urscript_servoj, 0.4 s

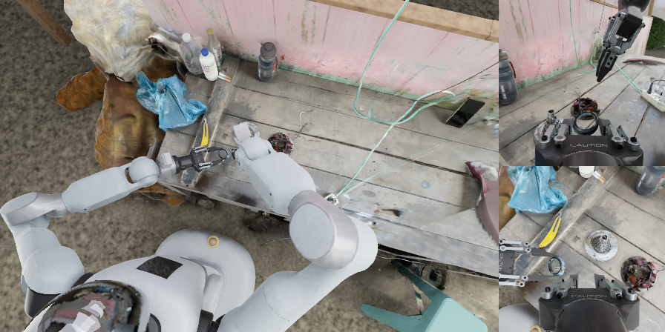R joints 67 71 -119 102 138 -24 8, 516 -59 223, 27 21 -94, 60 -80 -1, 28. L joints 35 -38 26 -105 -46 8 7, 492 18 166, 56 -74 -37, -79 -61 0, 44. Camera 240 -172 1246, 21 7 -97, 30 -95 0
servoj([1.1753, 1.2419, -2.0748, 1.7722, 2.4032, -0.4130, 0.1448]) # right
rq_move(183) # right
servoj([0.6160, -0.6703, 0.4515, -1.8274, -0.8023, 0.1460, 0.1137]) # left
rq_move(144) # left

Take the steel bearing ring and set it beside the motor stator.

servoj([1.1835, 1.2548, -2.0884, 1.7724, 2.4107, -0.4036, 0.1331]) # right
rq_move(185) # right
servoj([0.5759, -0.7494, 0.4675, -1.7771, -0.7812, 0.1787, 0.1123]) # left
rq_move(255) # left
